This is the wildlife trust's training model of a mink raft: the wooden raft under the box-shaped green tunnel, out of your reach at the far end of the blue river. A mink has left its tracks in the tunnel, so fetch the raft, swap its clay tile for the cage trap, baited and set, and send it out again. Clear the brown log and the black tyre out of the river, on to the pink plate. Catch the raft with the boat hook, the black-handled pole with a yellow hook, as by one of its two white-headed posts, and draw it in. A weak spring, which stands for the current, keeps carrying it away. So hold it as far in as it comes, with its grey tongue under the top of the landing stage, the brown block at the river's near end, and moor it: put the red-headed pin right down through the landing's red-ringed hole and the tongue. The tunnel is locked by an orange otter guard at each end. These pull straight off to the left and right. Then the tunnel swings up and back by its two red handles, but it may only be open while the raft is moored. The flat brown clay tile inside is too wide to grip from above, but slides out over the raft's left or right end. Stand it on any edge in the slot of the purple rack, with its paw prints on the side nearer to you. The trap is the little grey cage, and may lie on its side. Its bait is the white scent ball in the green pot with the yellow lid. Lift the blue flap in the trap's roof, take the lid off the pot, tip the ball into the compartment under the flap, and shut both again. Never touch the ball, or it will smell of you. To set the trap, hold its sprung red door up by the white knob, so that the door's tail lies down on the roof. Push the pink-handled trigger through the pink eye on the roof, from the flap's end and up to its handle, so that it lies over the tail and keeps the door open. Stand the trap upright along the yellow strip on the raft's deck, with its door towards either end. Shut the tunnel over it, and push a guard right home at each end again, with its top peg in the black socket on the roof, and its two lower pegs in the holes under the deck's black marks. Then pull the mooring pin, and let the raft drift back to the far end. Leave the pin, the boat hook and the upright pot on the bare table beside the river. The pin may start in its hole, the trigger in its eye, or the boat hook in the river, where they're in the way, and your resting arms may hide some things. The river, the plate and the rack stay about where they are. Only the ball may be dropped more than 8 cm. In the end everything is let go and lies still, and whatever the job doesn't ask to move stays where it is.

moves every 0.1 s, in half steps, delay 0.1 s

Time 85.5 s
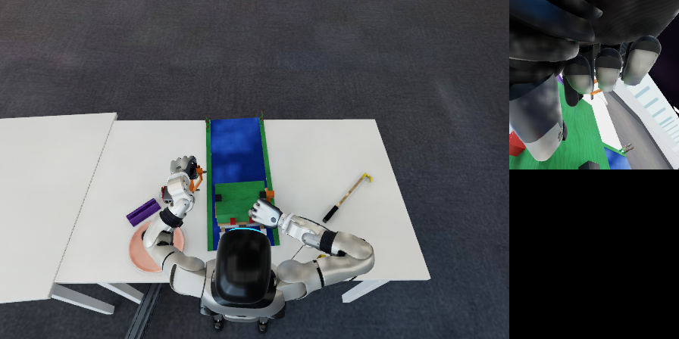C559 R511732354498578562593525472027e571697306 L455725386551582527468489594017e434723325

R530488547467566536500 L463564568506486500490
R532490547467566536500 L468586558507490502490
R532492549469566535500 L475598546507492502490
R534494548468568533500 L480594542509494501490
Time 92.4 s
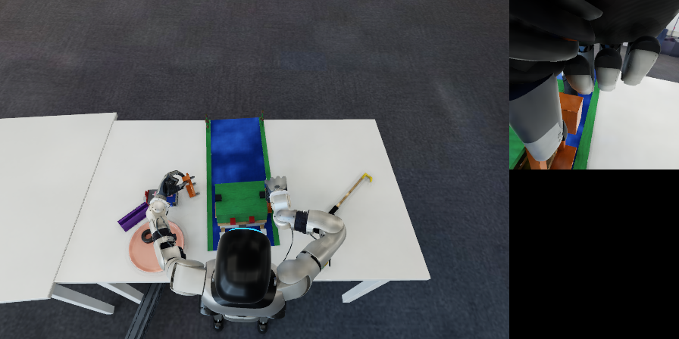C559 R519744372501600499510499401028e558705326 L441752390589509544456495590017e440739314

R500498500500500500470
R500500500500500500486
R500500500500500500486
R500500500500500500486
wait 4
R502500499 L500500500500500500515
R504500501 L500500500500500500515
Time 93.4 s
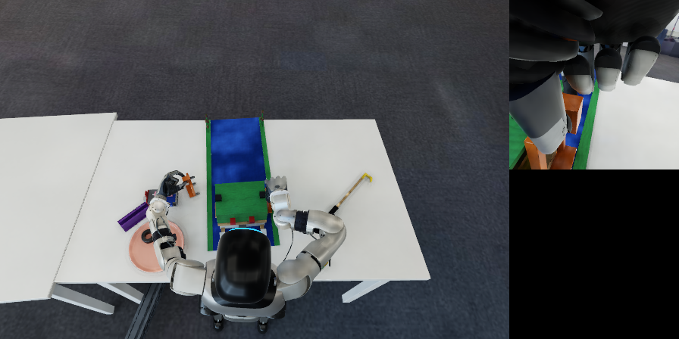C559 R519744372501600500510499401017e558705326 L441752390589509544456495590017e440739314

R511500501 L495496497500502500510
R517500501 L489490493
R523500501 L476476484
R524500503 L462464480501502502500
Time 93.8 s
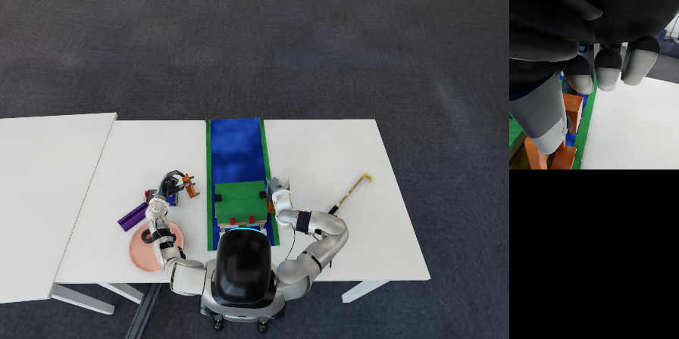C559 R522744372502600500510500401017e560705324 L440751389590509543458496590024e438738314

R530500503 L456448461497522509500
R537500505 L454440441494538514500
R540502527501506502490 L506464427493552519500
R537504551501510502490 L563496421491560518500
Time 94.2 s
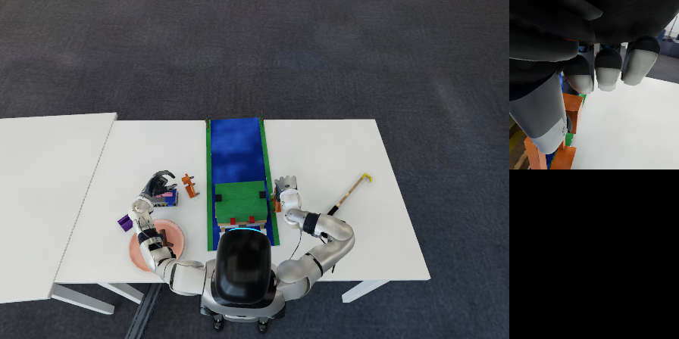C559 R529744374502600500509500400017e562705322 L433742380595517525475496597024e433735311

R536506566501516502490 L598532433493554517500
R537506570501518502490 L605554448496544514500
R533502571503520501490 L599580462497528509500
R534502569503520501490 L590594472497520511500
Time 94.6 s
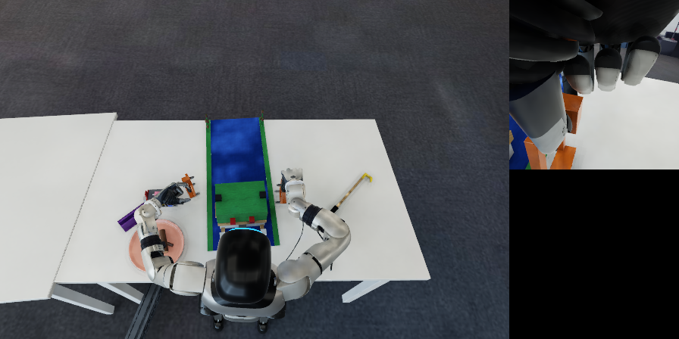C559 R535747386502600500500500400017e559706325 L452750370597523496504499600024e435739306

R533502563501520502490 L579594477499514509500
R533504557501520502490 L571590480499512509500
R530506549501520502490 L541560485498508507500
R531508545503518501490 L516532491498504507500
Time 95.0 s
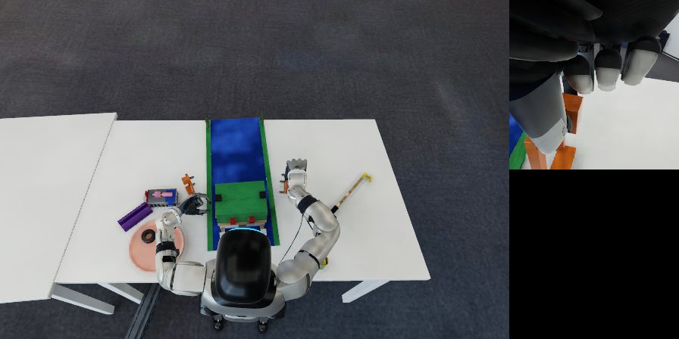C559 R539749396503600499489499401017e552708330 L465764367596526489512499599024e440743304

R527508538503516501490 L501512496
R525508532503514501490 L497508499
R517514520503508501490 L497506499
R509520510 L497506499
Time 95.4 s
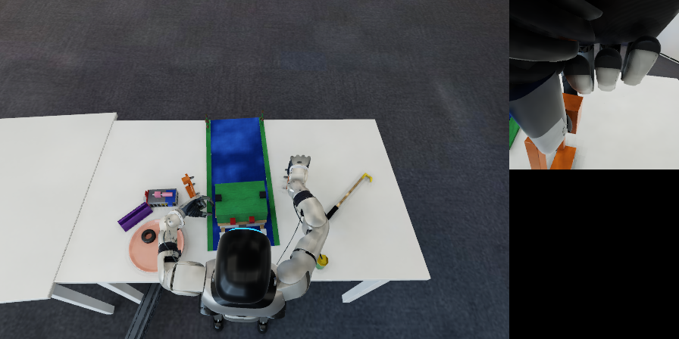C559 R543752401503600499482500402017e547710333 L466765366595528488512499599024e441743304

R504512505 L497504499
R501506502
hold
hold
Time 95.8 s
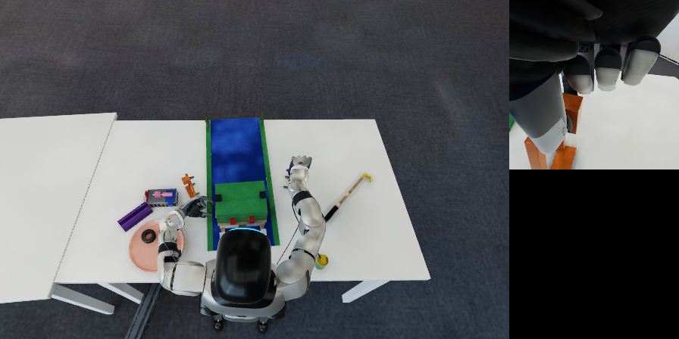C559 R544754401503600500481500402017e545711333 L465766366595528488512500599024e441743304

R496498501
R496498501
hold
hold
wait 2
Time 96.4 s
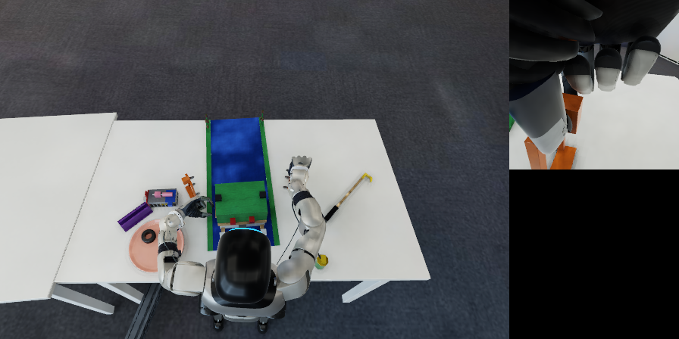C559 R544754401503600500481500402017e545711333 L465766366595528488512500599024e441743304

R501496502
hold
hold
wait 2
R500500500500500500518 L500500500500500500473
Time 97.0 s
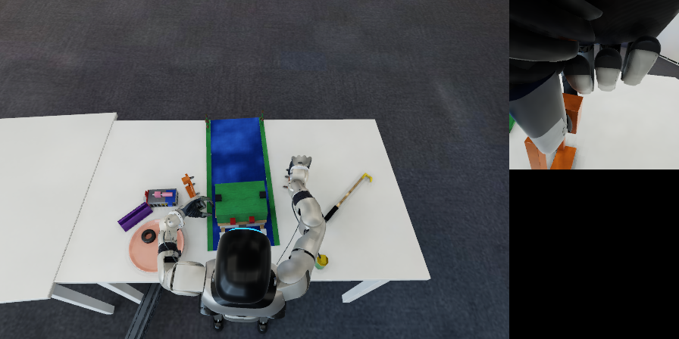C559 R543754402503600500481501402017e545711333 L465766366595528488512500599024e441743304

R500500500500500500518 L500500500500500500473
R500500500500500500513
hold
hold
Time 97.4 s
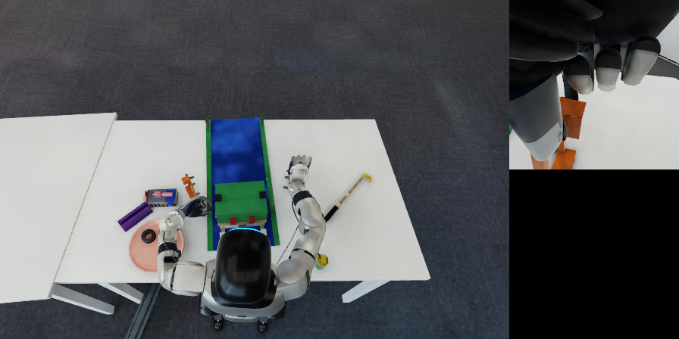C559 R543753402503600500481501402027e545711333 L465766366595528488512500599000e441743304

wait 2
R501494497 L504500501
R505486494499500503500 L509500501
R506474492 L518500505
R503466489500498506500 L527500506499500498500
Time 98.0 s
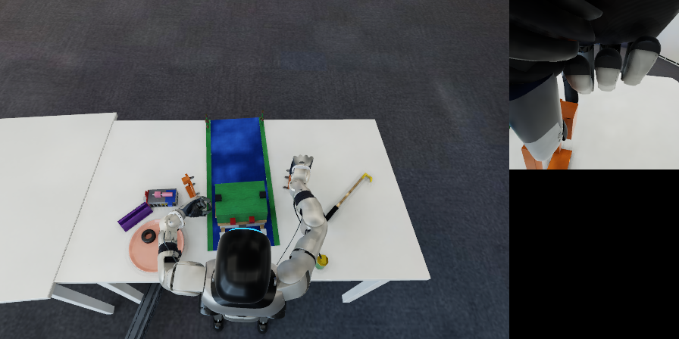C559 R545751401503600500481500402028e548710332 L466766366595528489512500599000e441744304

R505460482501496508500 L530500507
R504458473501494510500 L528500508
R508464460502492512500 L523498507
R509472449501490516500 L523498507
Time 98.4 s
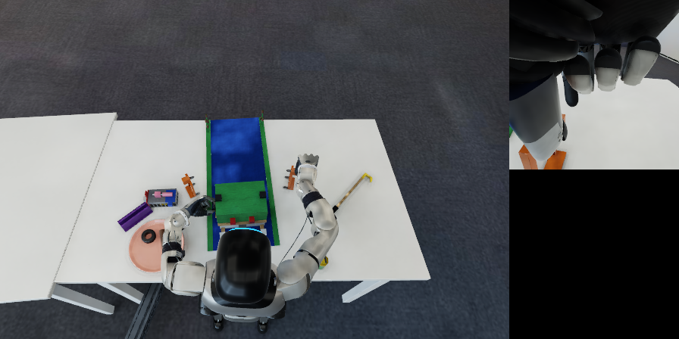C559 R549744397499600501482501402028e556706327 L469766367595528489511500599000e443744304

R511480434500488519500 L527498506
R506482427500486521500 L529498506
R503488417503484522500 L532498507
R503490411505484522500 L535498506
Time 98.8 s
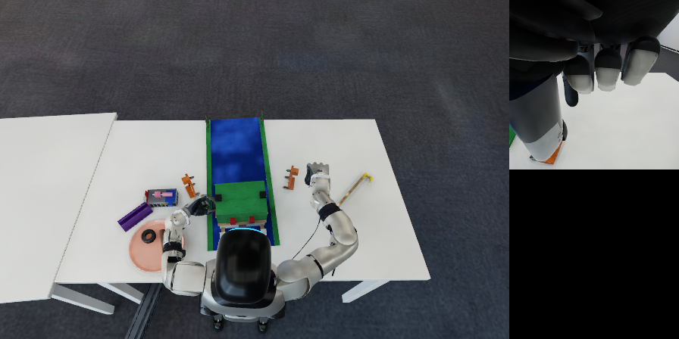C559 R554742383489599499487498401028e566703314 L471766369595529491510500600000e443744304

R500494406505484522500 L534500502
R499494404505484522500 L537500503
R498496400505484522500 L535500504499504496500
R501500397505484523500 L534500502499506496500
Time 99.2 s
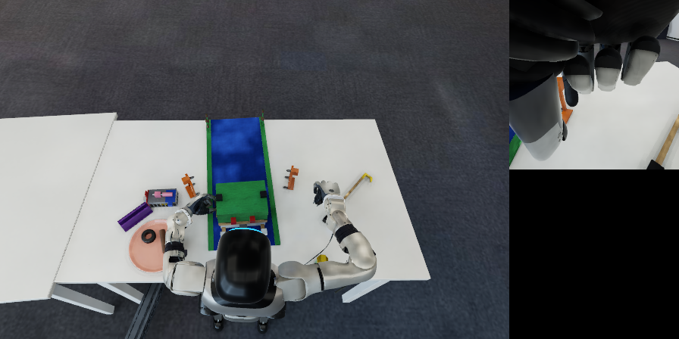C559 R559743364479598499492498400028e572696298 L471766369595529492509500600000e444745304

R500510387503484524500 L531500499499506496500
R501522378502486525500 L529500499499506496500
R503536369501488523500 L529500499499506496500
R506546366500490521500 L529500497499506496500
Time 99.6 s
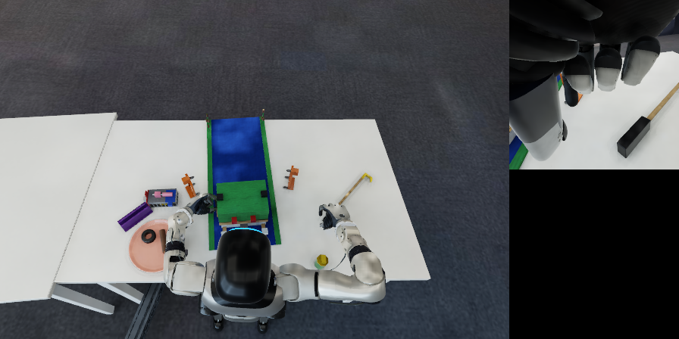C559 R561745344467594500500500400028e571687287 L472766369595529492509500600000e444745305

R508554361498490515500 L529498497499506496500
R516556359497492511500 L529500497499506496500
R514538403496496508500 L529500497499506496500
R509518449495498504500 L529500497499506496500
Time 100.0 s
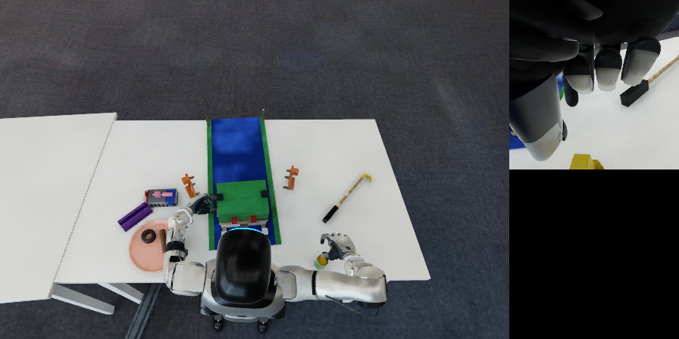C559 R562753323460591500505502400028e570685285 L472766369595529492508500600000e444745305

R505506477 L529500497499506496500
R505506484493502498500 L529500497499506496500
R506508486493502498500 L529500497501506496500
R506508486493502498500 L529500497501506496500
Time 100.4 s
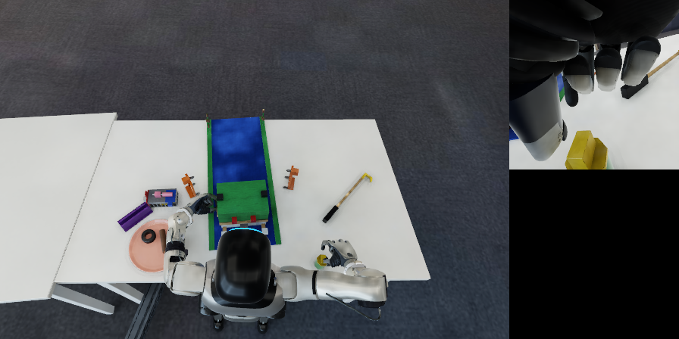C559 R562754322459591500505502400028e570685285 L472766369595529492508500600000e444745305

R503506489 L527500498501506496500
R502502493 L529500497499506496500
R503502495 L529500497499506496500
L527500498499506496500
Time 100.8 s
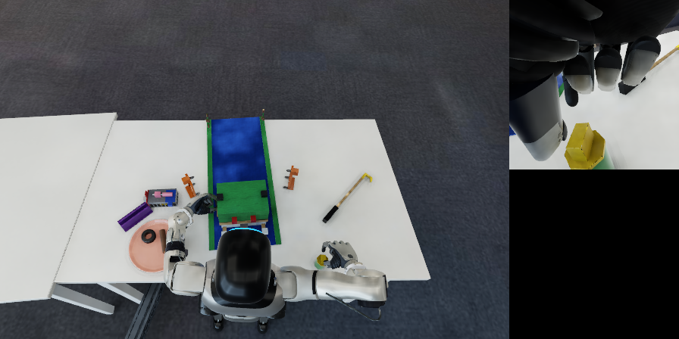C559 R563754321460591498505500400028e570685285 L472766369595529492508500600000e444745305

L529498497499508496500
L529500497499506496500
L527500498499506496500
R500506500500502500510 L533498498499506496500
R501510502500502500510 L537498499499508496500
R501522504500502500506 L541496497501508496500
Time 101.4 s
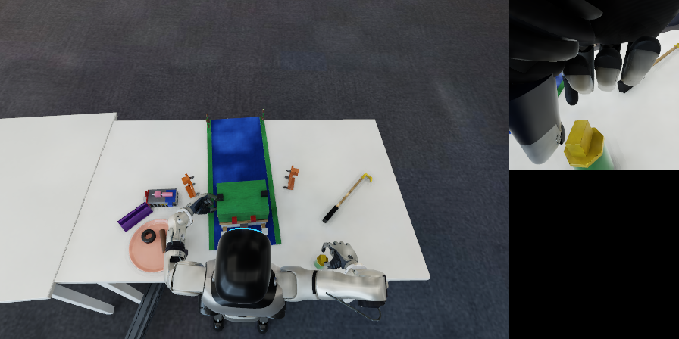C559 R563755321460592498504499400035e570686285 L472766370595529492508501600000e444745305

R503532503501504502500 L543496497501508496500
R503534503 L547494496501508497500
R504532501 L547494496501508497500
R504518501 L542494495501510496500
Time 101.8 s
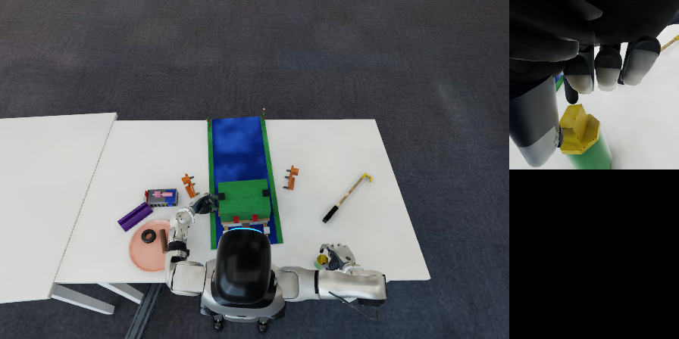C559 R563761321459591498503500400035e572690286 L473766370595530494506501600000e445745304

R504508501 L542494493500510494500
L540494494500510494500
L538494494501510496500
L537494492501512496500
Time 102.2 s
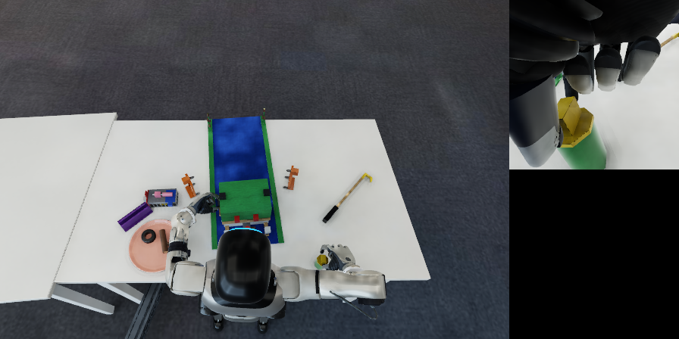C559 R563762321459591498503499400036e572691287 L474765370595530494506501600000e445745304

L536494493501512496500
L536494493501512496500
L536494493503512495500
R498500501500500500462 L527494493501510496533
R498500501500500500462 L521492493501508496533
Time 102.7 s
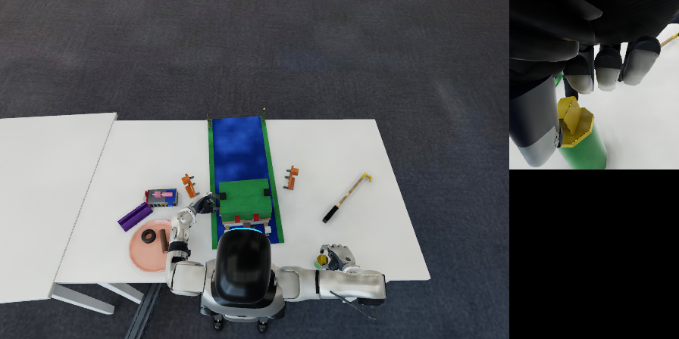C559 R563762321459591498503500400025e572691287 L474766371595531495505500600006e445745304

R498500501500500500478 L506490492499508496523
R500498500500500500478 L493488492501506496508
R500500500500500500478 L478454490507508502505
L466420492513508508500
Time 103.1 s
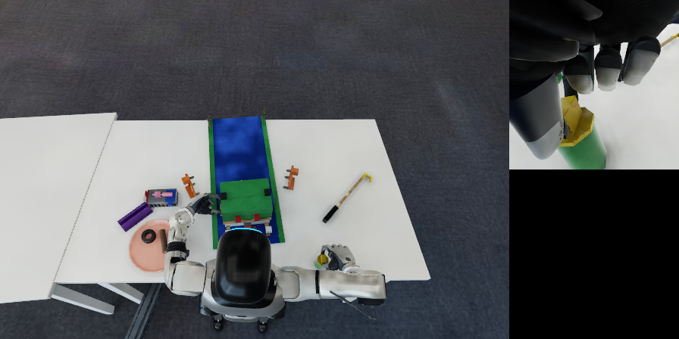C559 R563762321459591499503500400025e572691287 L472764369594531491509502600028e443744304

L462380493520510517500
L468364491523514520500
L475350487526518521500
L476344484526518521500
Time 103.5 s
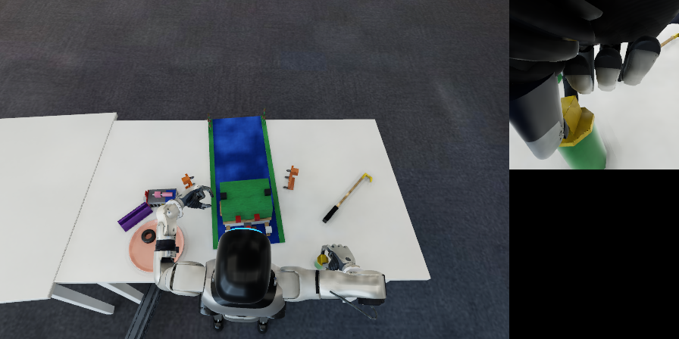C559 R563762321459591499503500400025e572691287 L465742368588545488518491598028e436739305

L481350481532522528500
L485358478536524533500
L496396474542530541500
L504428472546534546500
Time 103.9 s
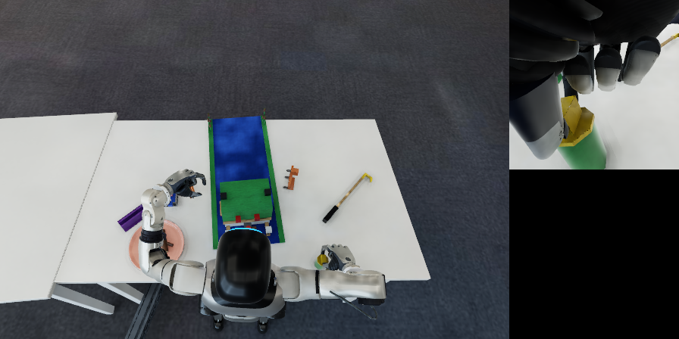C559 R563762321459591499503500400025e572691287 L462717365574566488536475590028e429729311

L514464472549538549500
L519480475552538551500
L524494476552538553500
L522496478555536554500
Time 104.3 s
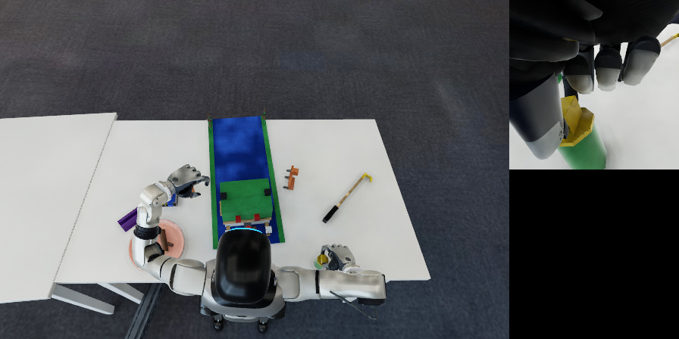C559 R563762321459591499503500400025e572691287 L466713360549587497565466569028e426724313

L527506479555534554500
L529514478553536555500
L541544479552534553500
L552570477550534551500
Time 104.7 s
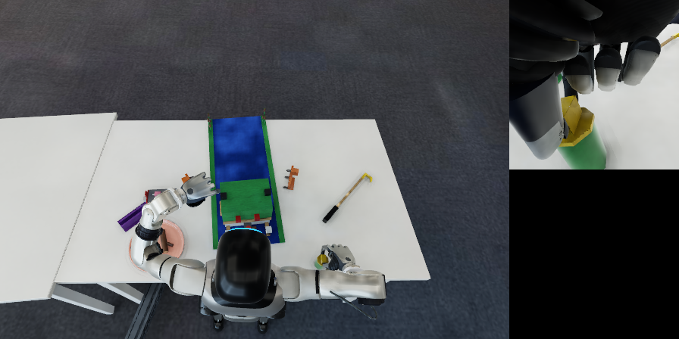C559 R563762321459591499503500400025e572691287 L472716355520596519588473540028e427725313

L561598481545528544500
L564608484540524542500
L559608488534518535500
L553600489531516530500e572578463
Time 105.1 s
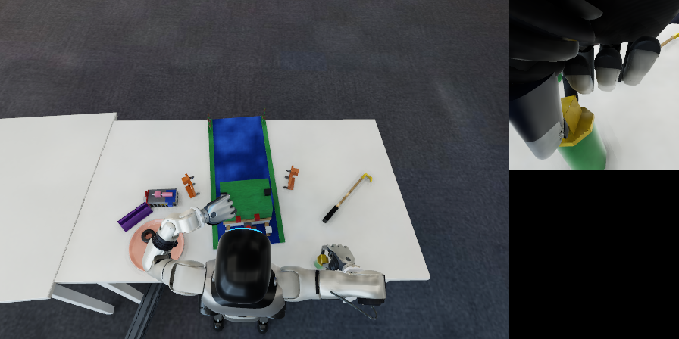C559 R563762321459591499503500400025e572691287 L484734350504592540597488519028e434736309

L546590492525514526500e572568454
L540580494523512526500
L519550500517506520500
L509522501509504510500
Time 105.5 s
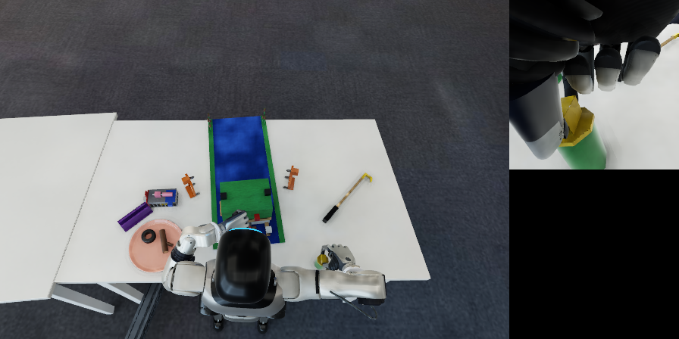C559 R563762321459591499503500400025e572691287 L491749349495586551599499512028e444745303

L504504501
L504502499
L503502497
L503500497
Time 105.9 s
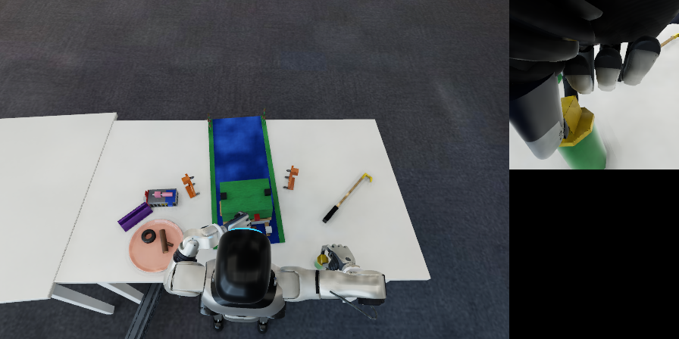C559 R563762321459591499503500400025e572691287 L491749349495585553599500510028e445746302

hold
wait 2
R500492500 L501504504
R498486501 L502508506
R494474502 L502520512
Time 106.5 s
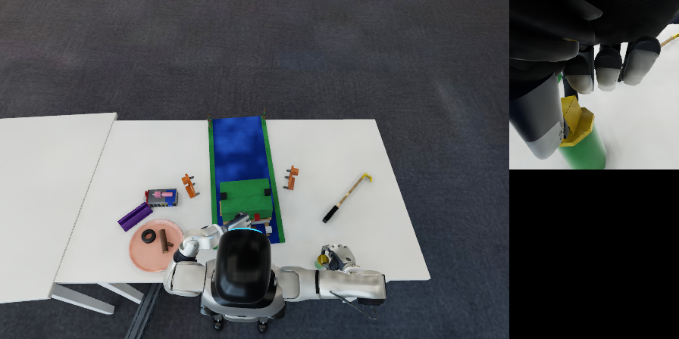C559 R564761321460592498503499400025e572690286 L491750349495585553600500509028e445746301

R493466504 L503528516
R475460514 L502528518
R455458525503498501490 L499526517e479490500
R439472534 L497516511e472486505
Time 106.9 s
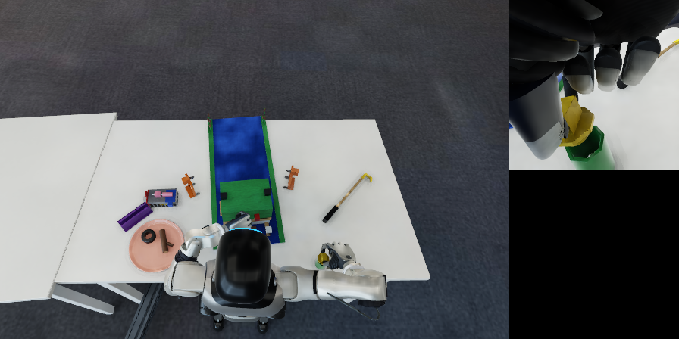C559 R560755322461592498504499400025e570686285 L492754351495585552600500509028e444746301

R432490536 L500508506
R435530533503498501490 L503498503
R442560529 L501500502
R460578519 Le478486509
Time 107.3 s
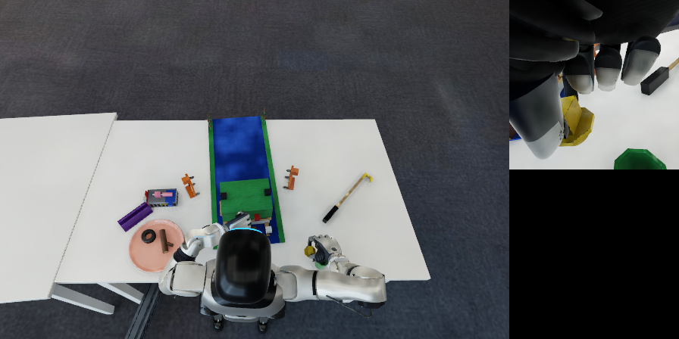C559 R548759328459591497505499400025e571689286 L492755352495585552600500510028e441744301

R483578512 Le474482510
R497562505
R508546504 L504498499
R504522501
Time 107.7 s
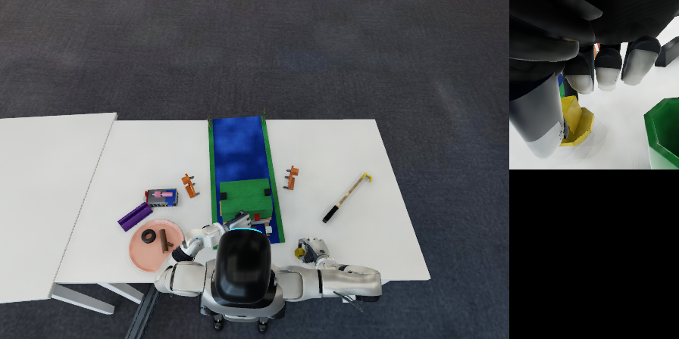C559 R546771329460591498504499400025e574700290 L492755352495585553599500510028e439743302

R503508501
hold
hold
R496498501
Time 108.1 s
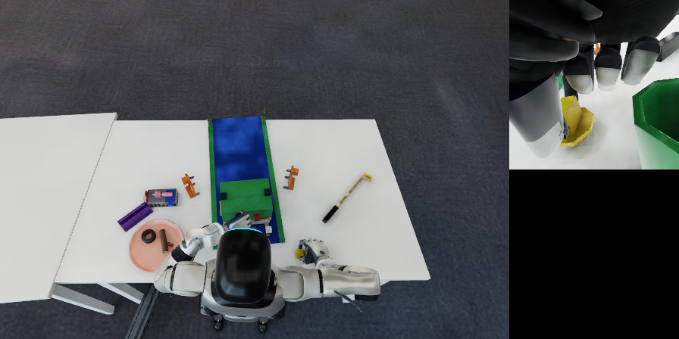C559 R546772329460592498504499400025e574702291 L491755352495585552599500510028e439742302

R496498501
hold
hold
hold
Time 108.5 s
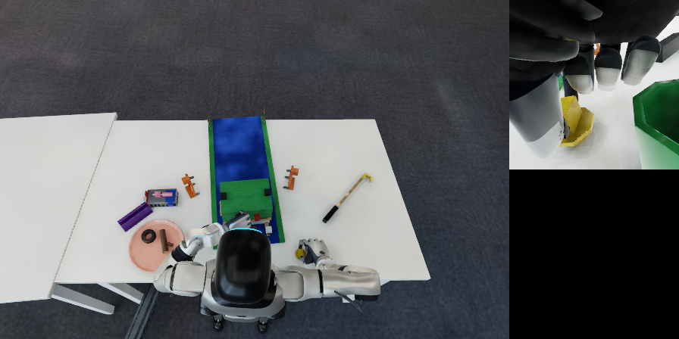C559 R546772329461592498504500400025e574702291 L491755352495585552599500510028e439742302

L500500500500498500469
L500500500500498500469
L502500499502500499486
L502500499500500500486
